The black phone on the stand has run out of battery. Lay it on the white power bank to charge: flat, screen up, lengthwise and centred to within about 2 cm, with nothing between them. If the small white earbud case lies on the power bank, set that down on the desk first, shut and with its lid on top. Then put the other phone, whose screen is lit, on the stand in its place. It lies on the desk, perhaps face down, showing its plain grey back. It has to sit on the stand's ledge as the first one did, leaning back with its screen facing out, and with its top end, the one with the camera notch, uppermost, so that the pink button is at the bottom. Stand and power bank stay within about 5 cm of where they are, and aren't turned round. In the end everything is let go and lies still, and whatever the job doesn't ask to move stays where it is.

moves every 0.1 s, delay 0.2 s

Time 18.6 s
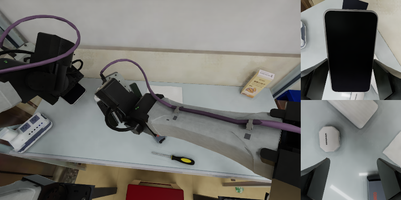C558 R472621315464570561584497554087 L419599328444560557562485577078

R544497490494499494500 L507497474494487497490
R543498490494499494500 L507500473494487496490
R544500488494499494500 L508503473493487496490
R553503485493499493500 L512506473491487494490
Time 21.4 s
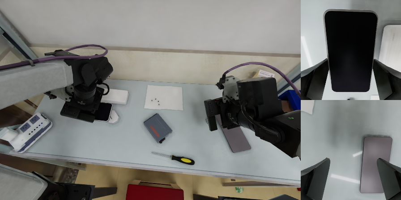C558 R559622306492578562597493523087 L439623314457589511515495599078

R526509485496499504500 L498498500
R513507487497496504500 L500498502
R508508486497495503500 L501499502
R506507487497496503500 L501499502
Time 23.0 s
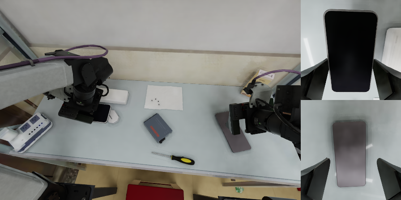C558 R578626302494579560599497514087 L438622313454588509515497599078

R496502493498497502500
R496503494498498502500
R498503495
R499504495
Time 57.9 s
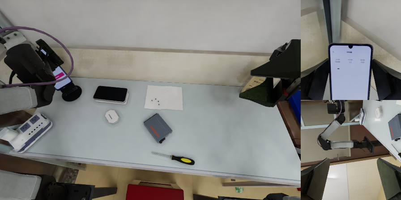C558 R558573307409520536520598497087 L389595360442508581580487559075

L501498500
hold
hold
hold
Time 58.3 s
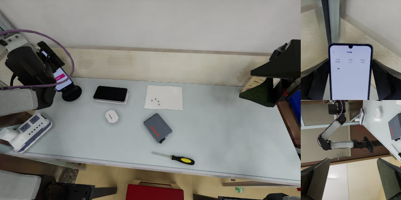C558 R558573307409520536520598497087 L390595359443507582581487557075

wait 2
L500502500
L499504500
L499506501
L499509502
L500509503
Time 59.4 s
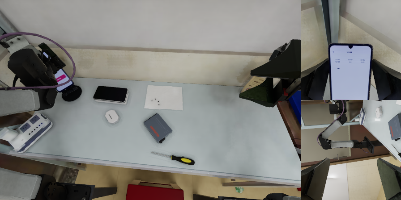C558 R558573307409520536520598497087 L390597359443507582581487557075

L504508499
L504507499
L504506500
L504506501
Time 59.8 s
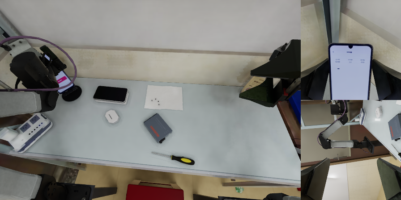C558 R558573307409520536520598497087 L390599359443507582581487557075

L503506502
L503506502
L503506501
L504506501
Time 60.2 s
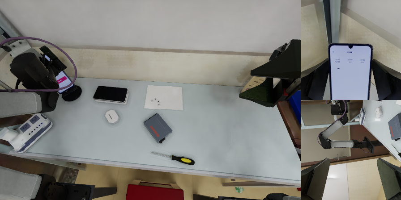C558 R558573307409520536520598497087 L390599359443506582581486557075

L503505501
L502504501
L502502500
L502502500
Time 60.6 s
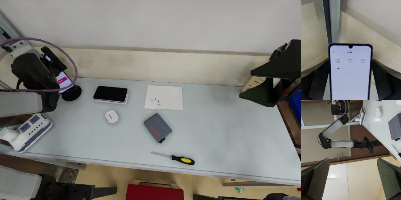C558 R558573307409520536520598497087 L390600359443507582581486557075

L502502500
L501502500
L501502500
L501502500
L501502500
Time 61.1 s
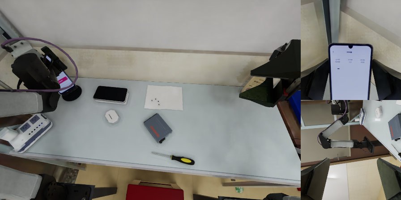C558 R558573307409520536520598497087 L390600359443506582581486557075

L501502500
L500502500
L501502500
L501502500499500500514
L500502500499500500513
L500502500499500500511
L499502500
L498502500
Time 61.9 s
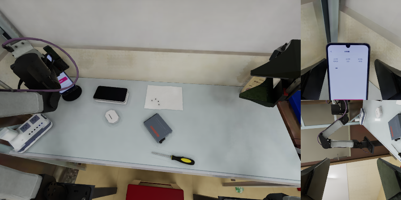C558 R558573307409520536520598497087 L391600359443506582581486557086

L498501500
L498501499
hold
L500498497
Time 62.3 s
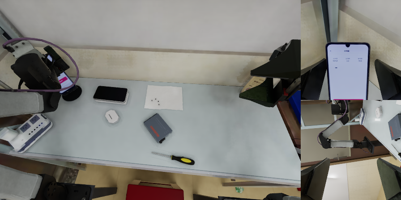C558 R558573307409520536520598497087 L391600359443507582581487557086

L501495495
L504491489
L508486483
L511482477
L512482476
L510488478
L507494480
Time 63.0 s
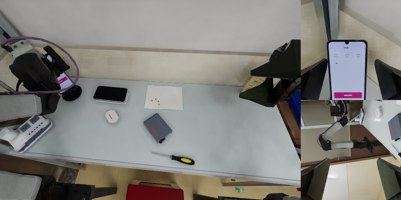C558 R558573307409520536520598497087 L393597356444507583581487556086

L505498483
L504497485
L504495486
L504494485
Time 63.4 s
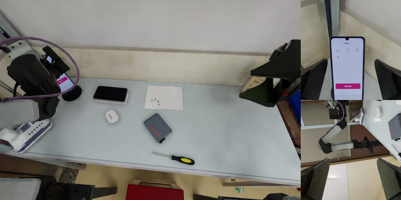C558 R558573307409520536520598497087 L396595352444507582581487557086

L505494484
L505494485
L503496487
L501498490
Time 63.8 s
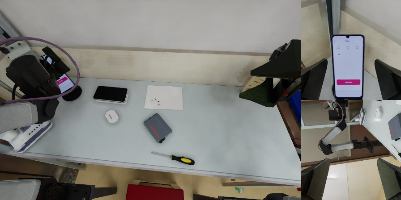C558 R558573307409520536520598497087 L397594350444507582581487557086

L500499491
L500499492
L501498492
L501498492
L501497494
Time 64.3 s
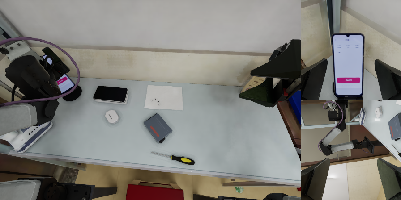C558 R558573307409520536520598497087 L398594349443507582581488557086

L500498497
hold
hold
hold
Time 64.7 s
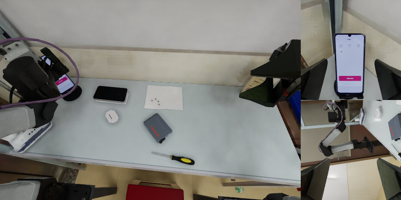C558 R558573307409520536520598497087 L398593347443507582581488557086

hold
hold
hold
hold
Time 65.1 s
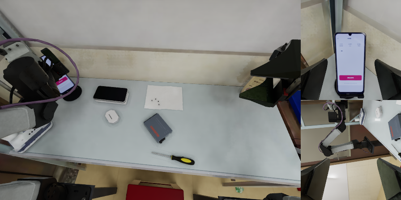C558 R558573307409520536520598497087 L398593347443507582581488558086

hold
hold
hold
hold
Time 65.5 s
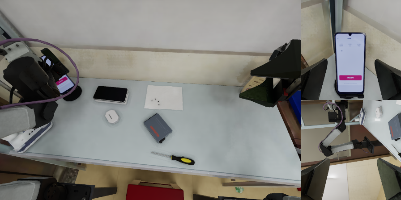C558 R558573307409520536520598497087 L398593347443507582581488558086

hold
hold
hold
hold
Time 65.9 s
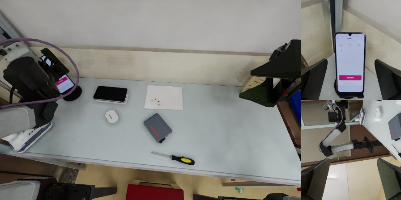C558 R558573307409520536520598497087 L398593347443507582581488558086

hold
hold
hold
hold
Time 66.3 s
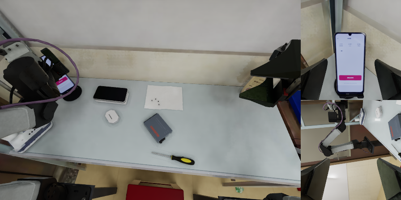C558 R558573307409520536520598497087 L398593347443507582581487558086

done
